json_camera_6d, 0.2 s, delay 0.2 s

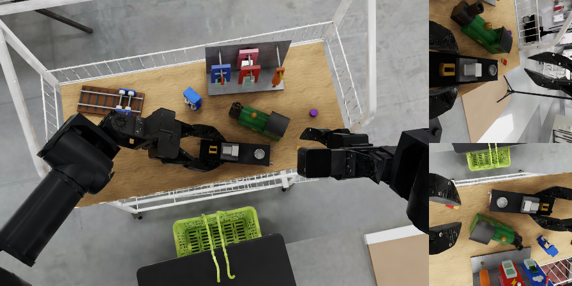R 190 6 860, -35 -11 93, 0 -99 -12, 28. L 16 21 919, 86 19 47, -9 97 -24, 48. Camera 979, 0 -23 -97
{"right": {"position": [0.190, 0.006, 0.860], "rotation": [-0.938, 0.044, -0.343, -0.002, -0.993, -0.122], "gripper": 0.028}, "left": {"position": [0.016, 0.021, 0.919], "rotation": [0.497, -0.166, -0.852, -0.085, 0.967, -0.238], "gripper": 0.048}}

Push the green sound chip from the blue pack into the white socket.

{"right": {"position": [0.161, -0.005, 0.845], "rotation": [-0.938, 0.295, -0.182, -0.247, -0.938, -0.245], "gripper": 0.028}, "left": {"position": [0.017, 0.021, 0.919], "rotation": [0.497, -0.167, -0.851, -0.084, 0.967, -0.239], "gripper": 0.005}}
